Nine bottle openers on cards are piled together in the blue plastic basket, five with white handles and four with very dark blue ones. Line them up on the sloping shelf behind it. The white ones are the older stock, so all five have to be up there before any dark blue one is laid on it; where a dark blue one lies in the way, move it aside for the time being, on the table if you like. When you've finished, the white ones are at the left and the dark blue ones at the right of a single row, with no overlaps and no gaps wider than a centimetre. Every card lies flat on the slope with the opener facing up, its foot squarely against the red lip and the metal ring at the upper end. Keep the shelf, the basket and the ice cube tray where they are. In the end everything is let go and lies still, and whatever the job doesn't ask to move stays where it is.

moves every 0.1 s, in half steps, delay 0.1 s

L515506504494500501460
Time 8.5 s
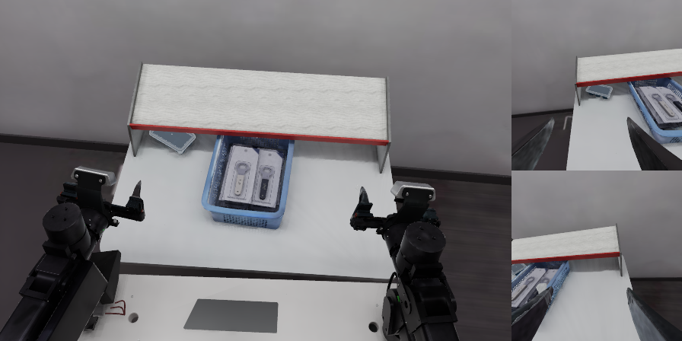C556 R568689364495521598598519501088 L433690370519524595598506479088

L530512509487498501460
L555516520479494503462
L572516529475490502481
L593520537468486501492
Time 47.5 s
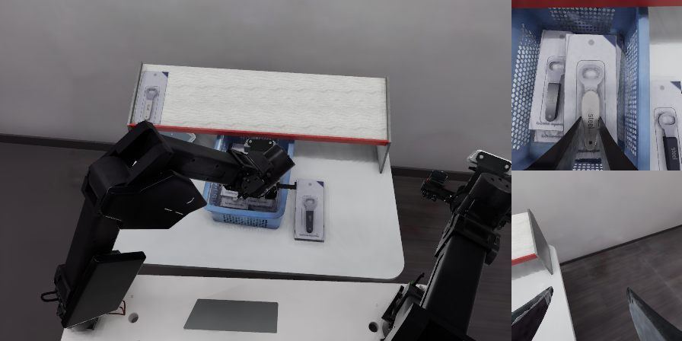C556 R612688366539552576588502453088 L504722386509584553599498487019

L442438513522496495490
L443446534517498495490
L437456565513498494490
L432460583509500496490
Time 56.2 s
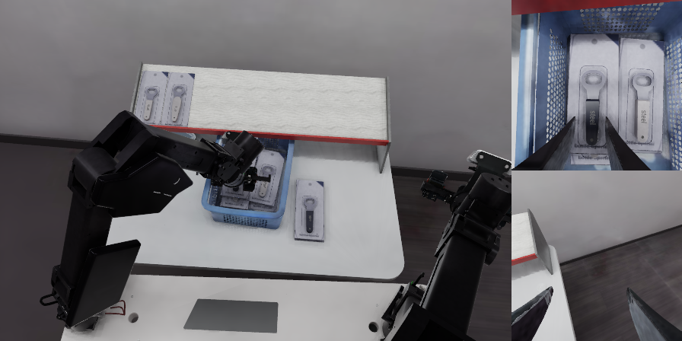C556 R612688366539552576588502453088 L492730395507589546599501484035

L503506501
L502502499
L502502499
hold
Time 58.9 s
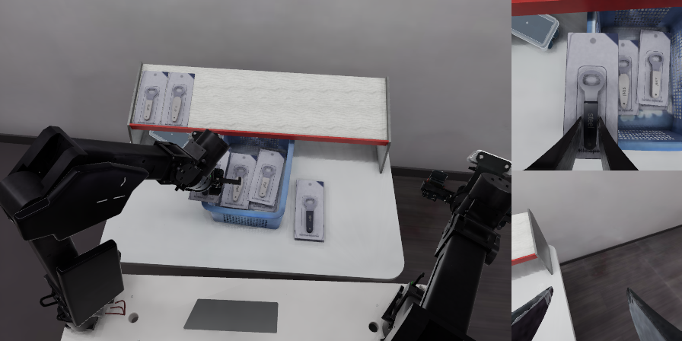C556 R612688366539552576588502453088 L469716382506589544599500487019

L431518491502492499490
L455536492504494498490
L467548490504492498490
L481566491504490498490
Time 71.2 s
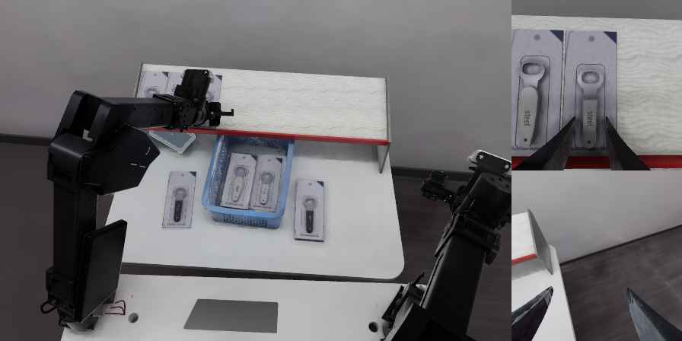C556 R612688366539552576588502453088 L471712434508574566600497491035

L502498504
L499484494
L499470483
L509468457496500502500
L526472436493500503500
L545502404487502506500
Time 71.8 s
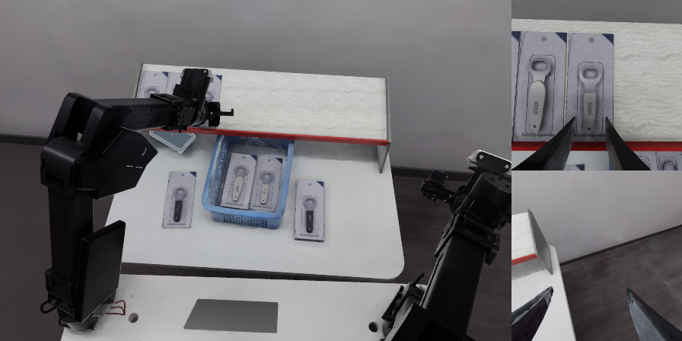C556 R612688366539552576588502453088 L473708427508576565600497490035

L552524385483502505500
L558542378478504505500
L557550381478504505500
L549554389480502504500
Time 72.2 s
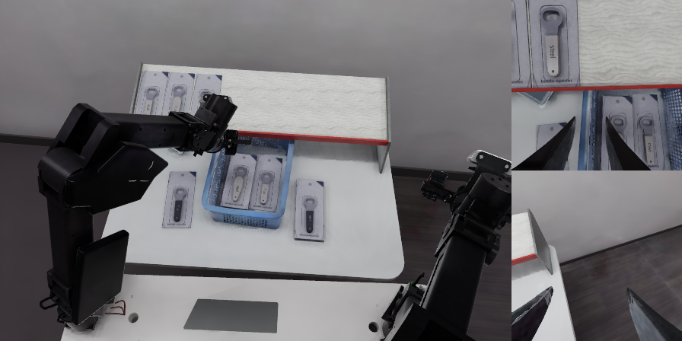C556 R612688366539552576588502453088 L484715405508584554599499486035

L543554395482502504500
L530542423488500503500
L518534446491500504500
L507516475
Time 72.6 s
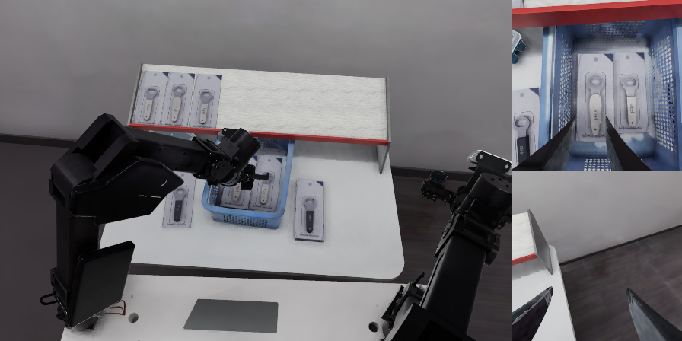C556 R612688366539552576588502453088 L492723389509588546599499483035

L496508491
L493504499
L493502499
L495502498
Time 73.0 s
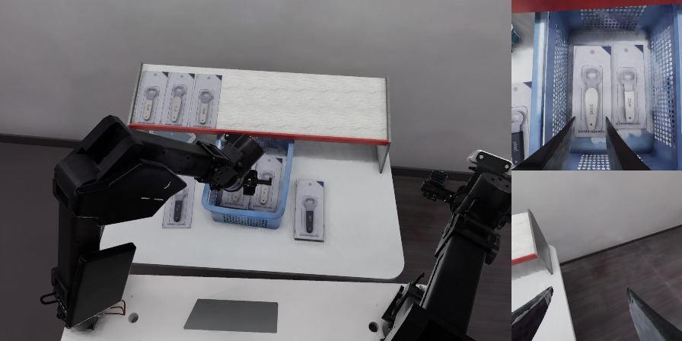C556 R612688366539552576588502453088 L492723388508588546599499484035

L493502499
L496502500
hold
hold
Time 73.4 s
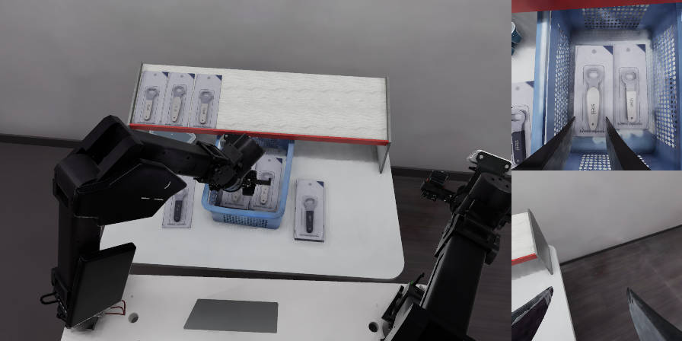C556 R612688366539552576588502453088 L492724388507589546599500485035

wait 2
L502522504
L502542505
L503546507
L504538509
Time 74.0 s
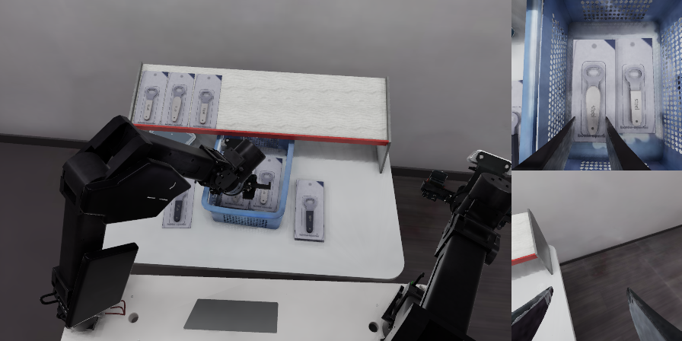C556 R612688366539552576588502453088 L492730388506589545599501485035

L506524508
L504516505
L505506502
L504502500
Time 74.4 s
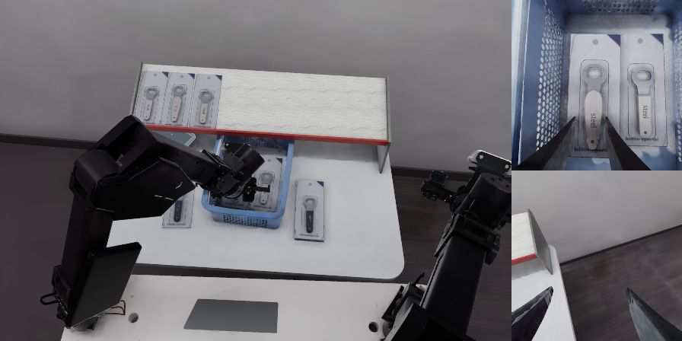C556 R612688366539552576588502453088 L492734389506589546599501486035

hold
hold
hold
hold
hold
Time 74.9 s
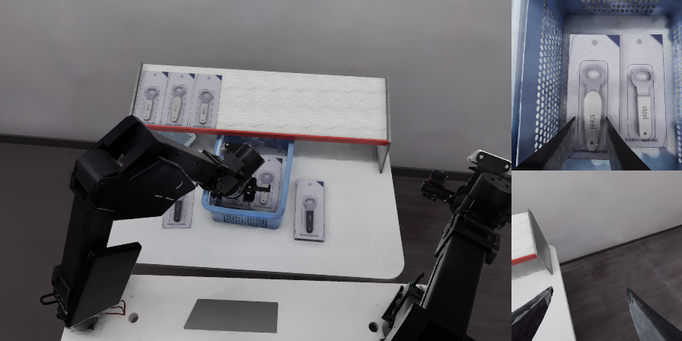C556 R612688366539552576588502453088 L492733390506588546599500485035

L502502499499502498465
L502502499500500500465
L500500500500500500479
L500500500500500500481
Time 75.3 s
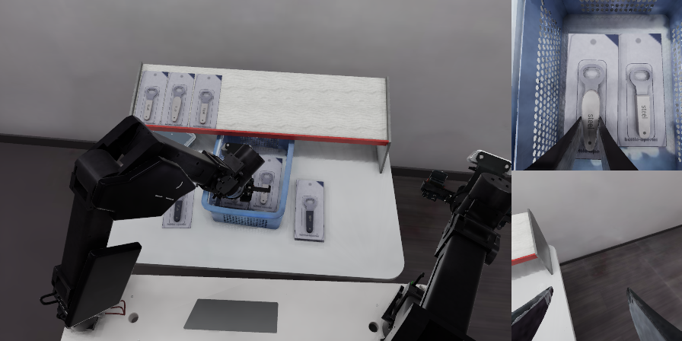C556 R612688366539552576588502453088 L492734390507588546599500485019

L500500500500500500481
L500500500500500500481
L498482496506498499490
L497466493513498499490
L496434491529494496490
L493408494541492495490
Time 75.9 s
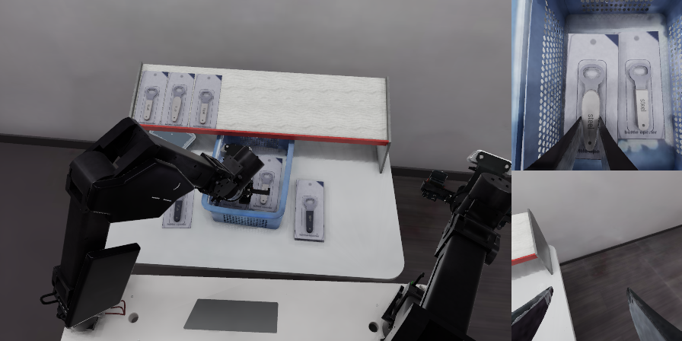C556 R612688366539552576588502453088 L491729387507586551599501485019

L493410510539490494490
L493424523532490494490
L491438554521492497490
L492440580513494499490
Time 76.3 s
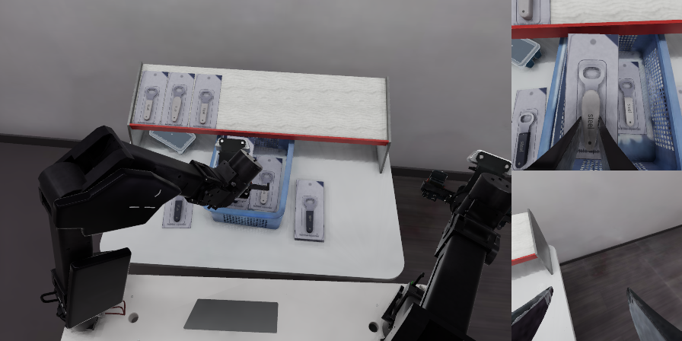C556 R612688366539552576588502453088 L491716389507574566599500488019

L491440613506496499490
L494448625498500501490
L493460632495502502490
L495466631493502503490
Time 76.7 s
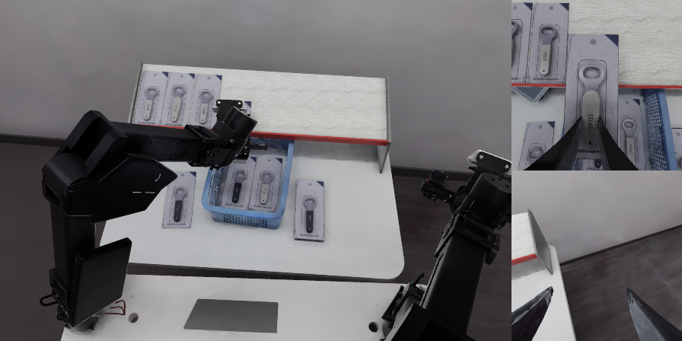C556 R612688366539552576588502453088 L490706414506573568600499492019

L495484612495502502490
L495498592
L499512562
L501518541502502499490
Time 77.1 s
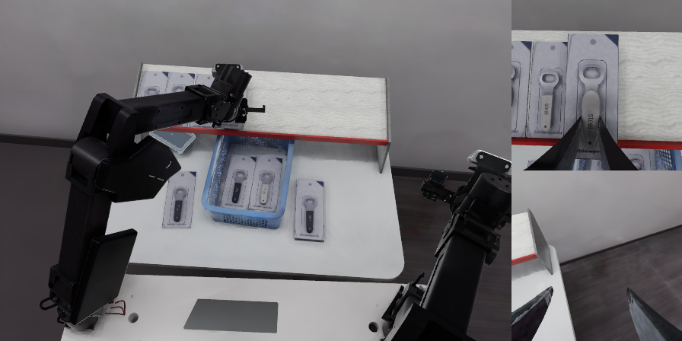C556 R612688366539552576588502453088 L488706433505575565600500492019

L503508521
L503496512
L504486509505502498490
L504486509505500498490
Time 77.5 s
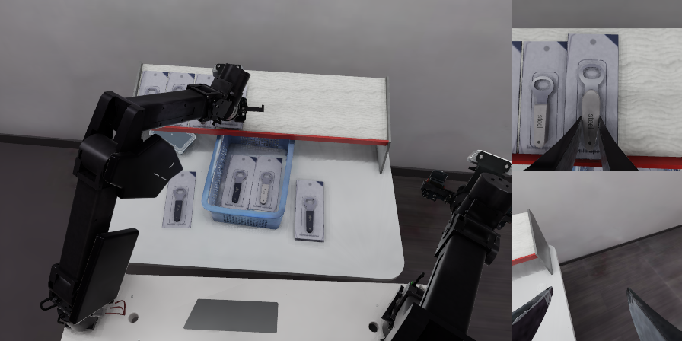C556 R612688366539552576588502453088 L488709434505576565600501491019

L503486507
L503488507
L501488506
L500490504
